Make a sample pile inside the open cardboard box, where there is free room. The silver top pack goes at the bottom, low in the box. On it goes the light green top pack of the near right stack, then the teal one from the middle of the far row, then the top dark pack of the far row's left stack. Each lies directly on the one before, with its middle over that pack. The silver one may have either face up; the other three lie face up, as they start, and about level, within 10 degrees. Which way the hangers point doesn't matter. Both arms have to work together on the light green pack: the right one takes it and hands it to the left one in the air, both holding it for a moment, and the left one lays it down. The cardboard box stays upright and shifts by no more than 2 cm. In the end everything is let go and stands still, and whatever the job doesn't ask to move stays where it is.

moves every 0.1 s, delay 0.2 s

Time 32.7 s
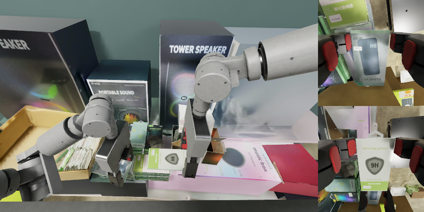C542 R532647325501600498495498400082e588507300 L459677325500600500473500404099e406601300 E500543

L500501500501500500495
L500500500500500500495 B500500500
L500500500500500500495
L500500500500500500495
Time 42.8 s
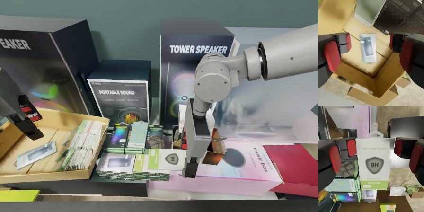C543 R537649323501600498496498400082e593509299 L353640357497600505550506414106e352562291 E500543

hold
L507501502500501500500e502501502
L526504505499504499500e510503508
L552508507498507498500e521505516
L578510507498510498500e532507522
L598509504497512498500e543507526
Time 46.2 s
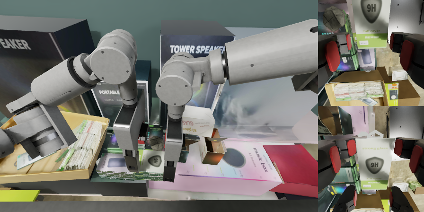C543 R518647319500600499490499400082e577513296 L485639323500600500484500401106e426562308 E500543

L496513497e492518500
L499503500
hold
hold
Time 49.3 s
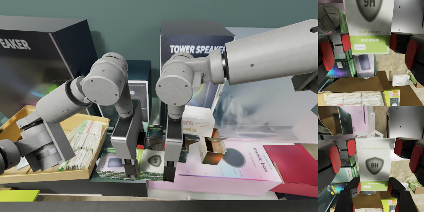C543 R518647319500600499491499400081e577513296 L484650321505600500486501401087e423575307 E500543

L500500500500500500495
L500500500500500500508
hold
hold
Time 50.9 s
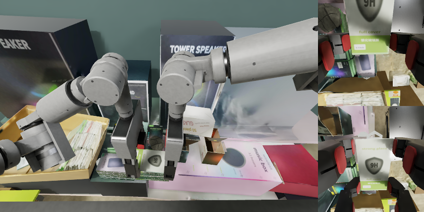C543 R518647319500600498490499400106e577512296 L484650322505600500486501401086e423575307 E500543

R501493499
R502489499
R507488499
R510489498
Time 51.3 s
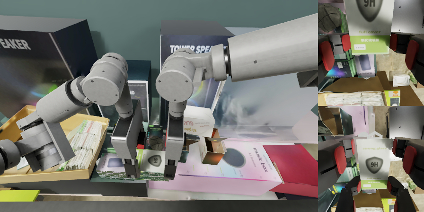C543 R519645319500600499491499400106e577510294 L484650322505600500486501401086e423575307 E500543

R511490499
R509492499
R511494499e506490493 L497500500e500505499
R512495498e507489492 L492500501e497505499
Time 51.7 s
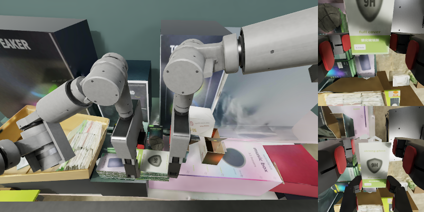C543 R522640319500600499490499400106e580507293 L484650322505600500486501401086e423576307 E500543

R513495499 L491500501
R513495498 L491499501
R514495499 L491499501
R510496499 L493500501
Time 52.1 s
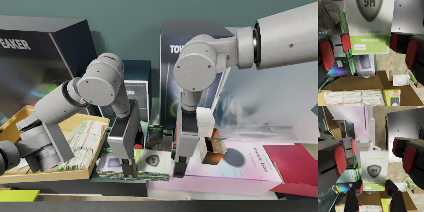C543 R527638318500600499490499400106e584503291 L482650322505600500486501401085e421577307 E500543

R509497499 L492497501
R510498498 L489494501
R511499499e505493494 L487493502
R511499499e505493493 L487493502
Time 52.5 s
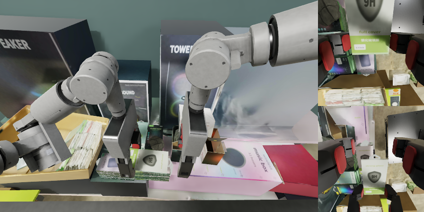C543 R532637318500600499490499400106e588501290 L478649322505600500486501401085e419577308 E500543

R511498499 L488493501
R510498499 L489494501
R507498499 L492495501e490493503
R506499499 L493494501e491491503
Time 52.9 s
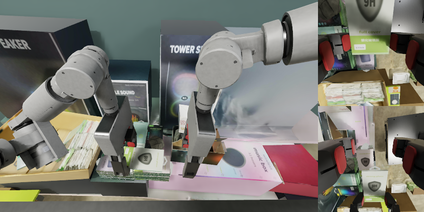C543 R537636318500600499490499400106e591498288 L473646322505600500486501401085e415577308 E500543

R506500499 L494493501
R505500499 L495493501
R504500499 L495493501
R504499500 L495493501
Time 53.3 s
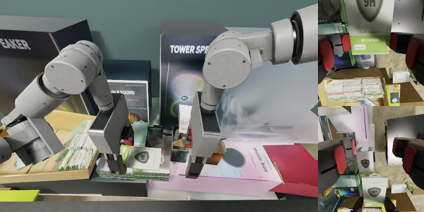C543 R539636317500600499490499400106e593498288 L470644323505600500485501401085e413574309 E500543

R504499500 L496495501
R503500499 L497495500
R503500499e499497496 L497495500
R503500500e498497496 L497496500
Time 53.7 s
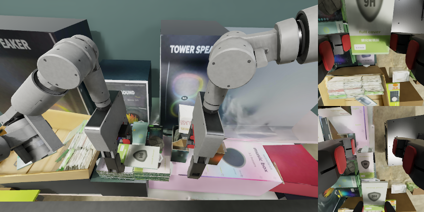C543 R541636317500600498490499400106e595497287 L469641323505600500485501401085e412573310 E500543

R503500499 L497497501e494494502
L497497501e494493502
R501499499 L498497500
R502499500 L498497500
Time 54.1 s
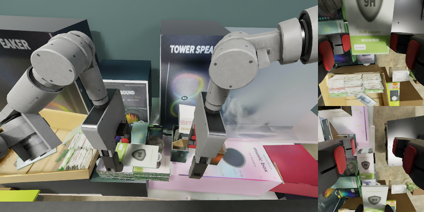C543 R542636317500600499490499400106e595496286 L467640323505600500485501401085e410571310 E500543

L498498500
R501500499 L498498500
R501500499 L499498500
R501500499 L499498501
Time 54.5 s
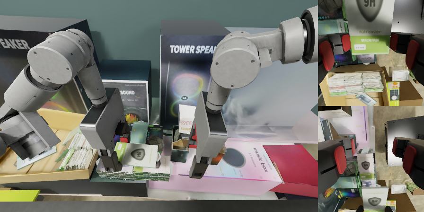C543 R543636317500600499490499400106e595496286 L467639323505600500485501401085e410570310 E500543

R501500500 L498498501
R502500500 L498498500
L498498500
R501500499 L498498500
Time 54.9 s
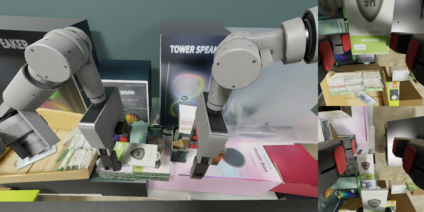C543 R543636317500600499490499400106e596496286 L466638323505600500485501401085e409570310 E500543

L499498500
R501500499 L499498500
R502500499 L498498500
R501499500
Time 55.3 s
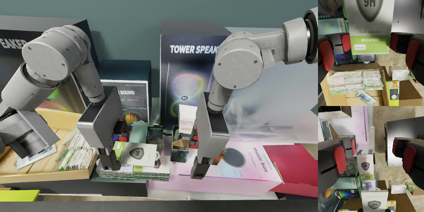C543 R544636317500600499490499400106e596496286 L465637323505600500485501401085e409569311 E500543

hold
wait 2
L496501504499499500500e496500500
L482504515499496500500e485500501
L462508529498492501500e470501500
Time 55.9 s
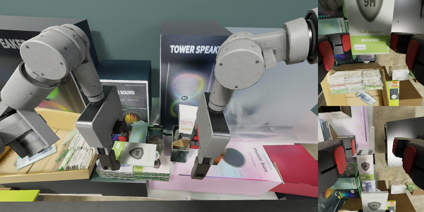C543 R544636317500600499490499400106e596495286 L465637323505600500486500401085e407569311 E500543

L440511541497489502500e457500498
L420512546497486501500e446500495
L401511547498483501500e437498489
L384510542499482502500e434495483
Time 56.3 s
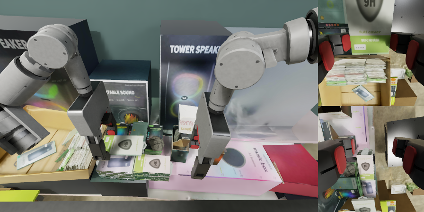C543 R544636317500600499490499400106e597495286 L446640336504600497498497400085e394569309 E500543

L372506533500481502500e433492477
L364502521500481501500e435490471
L363498507501482501500e440488466
L370495493502483502500e447487464
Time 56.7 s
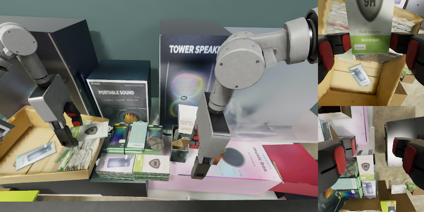C542 R539634318500600499489499401106e591493287 L392642353503600496522495403085e363564305 E500543

L384492483502485502500e456486464
L404492478502488502500e466487468
L429492479501492501500e476490475
L459495487501495501500e487493486
